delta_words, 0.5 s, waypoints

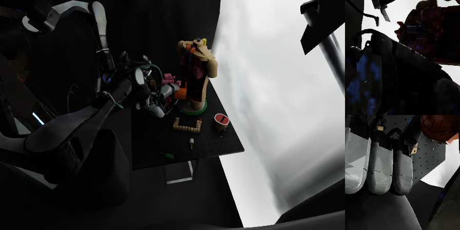R 4 484 526, 99 7 14, 6 -99 8, 40, tips 51 111 75, 54 47 80, 28 80 14, 41 79 -2, 54 79 -14. L -154 368 616, 13 -99 0, 99 13 -10, 51, tips 38 -113 76, 38 -36 79, 23 -73 15, 37 -72 0, 52 -72 -12. Camera 630, -1 76 65, 100 2 0

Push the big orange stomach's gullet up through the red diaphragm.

R away 3 tipaway 1 ccw 1 tipright 1 close 16t500500500 L right 0 tipaway 0 open 6t500500500i500499500l500500500
